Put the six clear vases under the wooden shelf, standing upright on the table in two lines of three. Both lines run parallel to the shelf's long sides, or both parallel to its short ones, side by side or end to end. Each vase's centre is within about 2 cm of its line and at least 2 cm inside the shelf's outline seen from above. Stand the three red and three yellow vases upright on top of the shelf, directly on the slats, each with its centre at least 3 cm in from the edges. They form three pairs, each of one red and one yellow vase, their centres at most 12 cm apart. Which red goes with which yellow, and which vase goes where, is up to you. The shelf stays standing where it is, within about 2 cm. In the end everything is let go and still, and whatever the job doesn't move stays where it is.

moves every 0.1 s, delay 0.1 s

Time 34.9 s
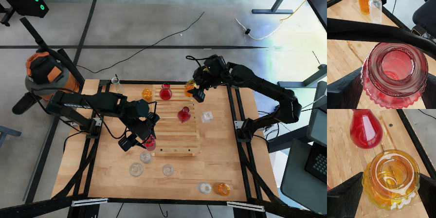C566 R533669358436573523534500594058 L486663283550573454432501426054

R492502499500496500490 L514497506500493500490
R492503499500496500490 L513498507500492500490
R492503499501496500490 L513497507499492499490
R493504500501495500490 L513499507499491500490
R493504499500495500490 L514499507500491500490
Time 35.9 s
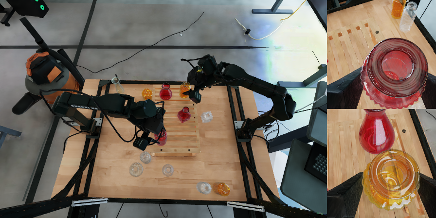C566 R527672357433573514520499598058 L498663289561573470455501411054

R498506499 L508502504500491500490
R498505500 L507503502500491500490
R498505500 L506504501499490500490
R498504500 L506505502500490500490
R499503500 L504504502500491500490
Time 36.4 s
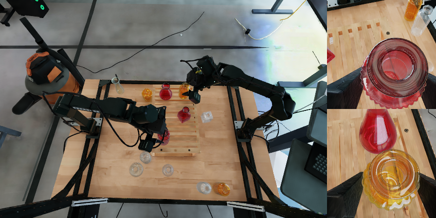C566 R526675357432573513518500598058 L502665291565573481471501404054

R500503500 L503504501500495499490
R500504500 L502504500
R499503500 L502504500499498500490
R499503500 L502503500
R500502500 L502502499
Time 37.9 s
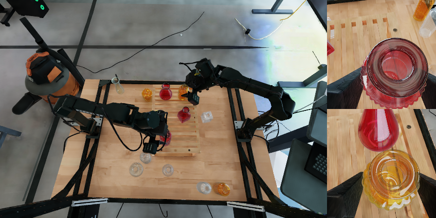C566 R526678357432573512518500598058 L503671291566574486479500402054

hold
hold
hold
hold
R500500499500499500522 L500500500500500500527
R499501499500499500522 L500499500500499499527
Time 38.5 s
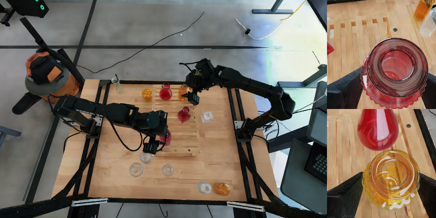C566 R526679357432573513518500598058 L503672291567573486479500402054

R500500500500500500517 L500500500500500500521
hold
hold
hold
hold
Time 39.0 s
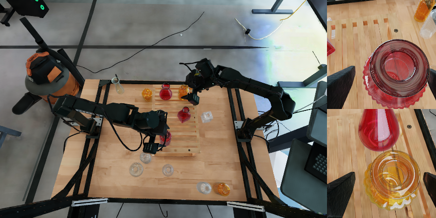C566 R526678357432572512517500598079 L504671291567573486479501402079

R505497499 L495497501
R510494498 L490494502
R516489497 L482489504
R520487496 L478486505
R522485496 L476485505
R522485497 L477485506500499499500
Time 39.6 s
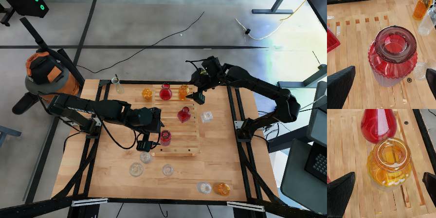C566 R533674356432573512518500598079 L496666292567573486479501402079

R513491498 L486491503
R504497499 L495498500
hold
hold
hold
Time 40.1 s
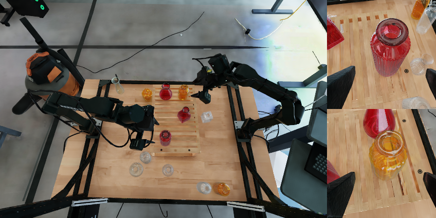C566 R537670355432572512517500598079 L492663293568572486479501402079

hold
R504498499500504501500 L495498500500498499500
R509496498500509503500 L490496500499496497500
R512498496500511504500 L488499497499495496500
R512500496501511504500 L489503495499495496500
R512503495501510503500 L492506492499495497500
R511504494501510502500 L493507491499496498500
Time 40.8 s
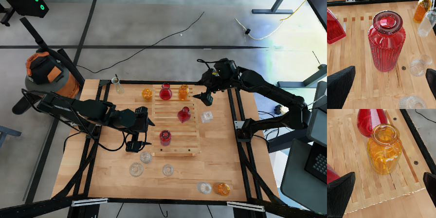C566 R541670354431569523532500595079 L487663292572569490486501401079

R510506494500509502500 L494508492500497498500
R509507494500508502500 L495509492500497498500
R509509494501507502500 L495508491500497498500
R508509494501507502500 L494509491499497499500
R508509494501507502500 L494508492500498498500
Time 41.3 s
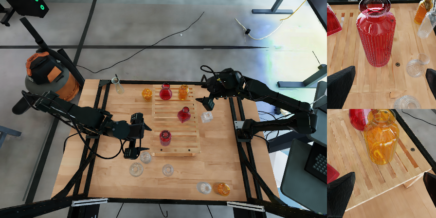C566 R546673350433566534545500589079 L484667287575566494492501400079

R508509493501507502500 L494508492500498498500
R508509493501507502500 L494508492500498498500
R508509494501507502500 L493509492500498499500
R508508494501506502500 L493509492500497499500
R508509494501506501500 L492508492500497499500
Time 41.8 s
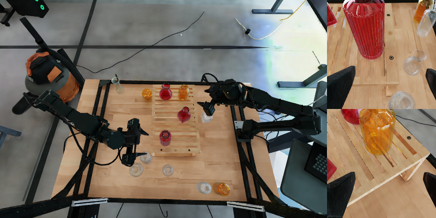C566 R550677347435563542554500584079 L482671283577564497494502400079

R508510493500506501500 L493508492499498499500
R508509493501507502500 L493508492499498499500
R508509493501507502500 L492509492500498499500
R508509494501507501500 L492508492500498498500
R507509494501506501500 L492508492500498498500
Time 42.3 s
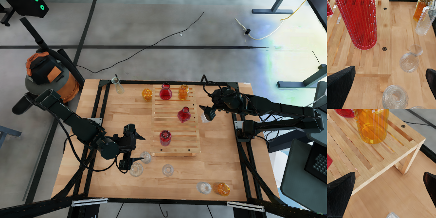C566 R554681344439560552564499577079 L477676279578562500499501400079

R508509494501506502500 L492507492500498498500
R508509494501506502500 L492507493500497499500
R508509494502507501500 L492508493
R507509494502507501500 L492508492500498499500
R508510494502507502500 L491509492500498499500
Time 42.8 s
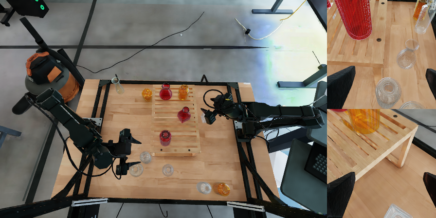C566 R558685341444557560572499569079 L473679275580560503502501400079

R508510494501506502500 L492507493500498499500
R508509493501506501500 L491508493500498499500
R507510494502506501500 L491508493500498499500
R507510494502506502500 L491508493500497499500
R507510494502506502500 L492508493
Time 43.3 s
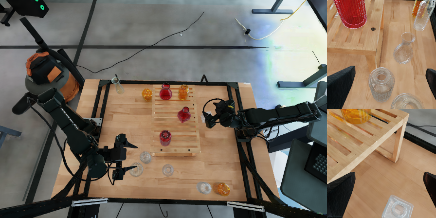C566 R561690338449553567579499561079 L469682271581558505506501400079

R507509493502506501500 L491508493500498499500
R507510494502507501500 L491508493500498499500
R507510494502507501500 L491508493
R506510494502506501500 L491507493500498499500
R506511494502506501500 L491508493500498498500
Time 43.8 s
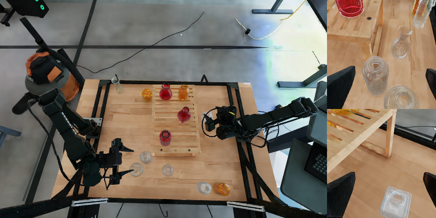C566 R565694335456549575586499551079 L464686267582556508509501400079

R506511494503507502500 L491508493501498499500
R505511493503507501500 L491508494501498499500
R505510493503507502500 L490507493500498499500
R505509494502507501500 L491507493
R503506497501504501500 L494505496500499500500
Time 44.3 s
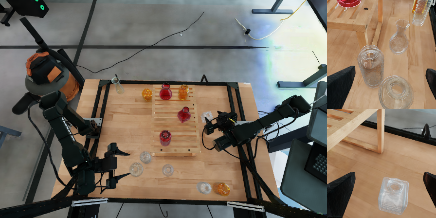C566 R568699331464544582591500541079 L460689264583554510512501401079

R502506497501504501500 L495504496500498499500
R502507496502504500500 L494504496
R503506495502504501500 L494504495
R503506496502504501500 L495503496
R502506497502504500500 L495504496500499499500
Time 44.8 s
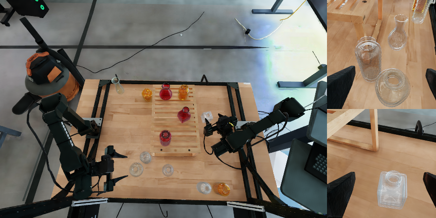C566 R569702330469541586594500533079 L457692262584553512514501401079

R502506497502504500500 L495503496
R502505497501503500500 L496503497500498499500
R502504497501503500500 L497502497
R501504497501503501500 L497503498
R501504498501503500500 L497502497
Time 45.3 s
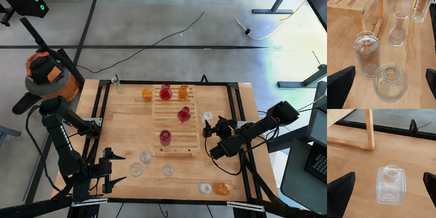C566 R570704328474539588596500528079 L455693260584552514516500401079

R501504498 L497502498
R501503498501502500500 L497502498
R501503498 L497501498500499499500
R501502499500502501500 L498501499
R501502498500502500500 L499501499
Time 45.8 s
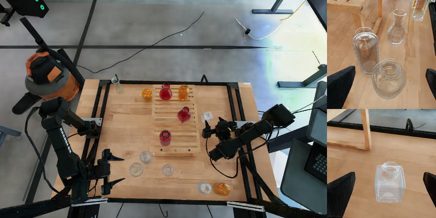C566 R570706327477537590597501524079 L453694259585551514516500401079

R501503498501502500500 L498502498
R501503498501502500500 L498502498
R501503499501502500500 L498502498500499500500
R501503498501502500500 L498502498
R501503498501502500500 L497501498
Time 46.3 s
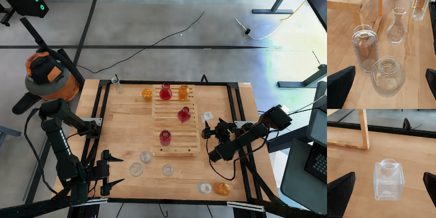C566 R571707326480536591598500521079 L452695258585551515517501401079

R501503498501502500500 L497501498
R501502499 L498501498
hold
hold
hold
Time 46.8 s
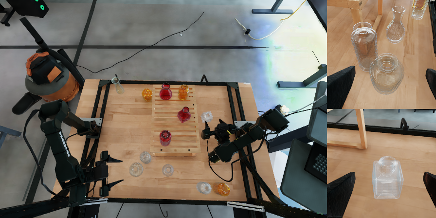C566 R571708326482535592598501519079 L451696257585551515517500401079

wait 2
R500503502 L502505501501499499500
R499507505 L505510501500499497500
R499508506 L506513501500500497500
R499508506 L506513501500500497500
R499508506 L506513502501500497500
R499508507 L506513501
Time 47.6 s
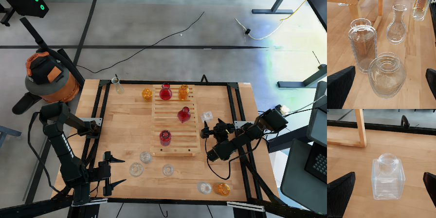C566 R571712328482535592598501518079 L453701258587547515518500402079

R499508506 L506513501501500497500
R500508506 L506513501501500497500
R499509506 L506513501501500497500
R499508507 L506512501501500497500
R499508507 L506512501500500497500
